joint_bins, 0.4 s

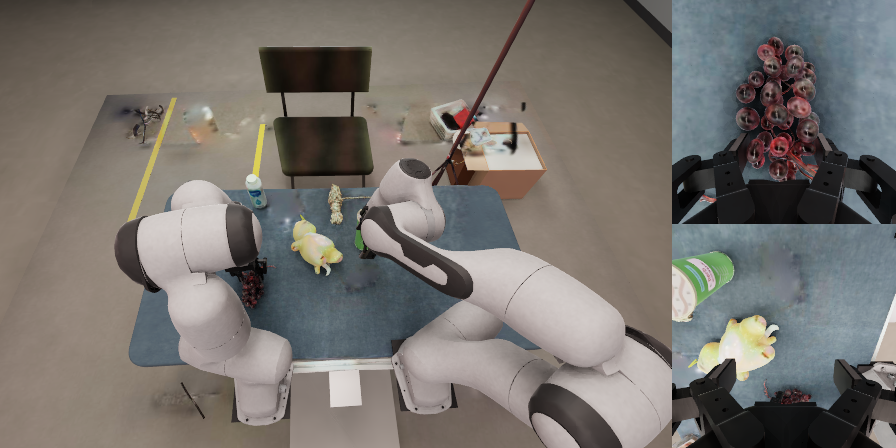R joints 29 -44 -5 -160 13 122 64, 285 -66 287, -1 27 -96, -100 1 1, 85. L joints -15 7 24 -159 -2 147 144, 296 308 23, -31 -1 -95, -3 100 0, 56. Camera -134 31 1109, 51 -3 -86, -5 -100 0

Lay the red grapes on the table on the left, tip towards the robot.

128 128 128 128 128 128 128 255 128 128 128 128 128 128 129 255
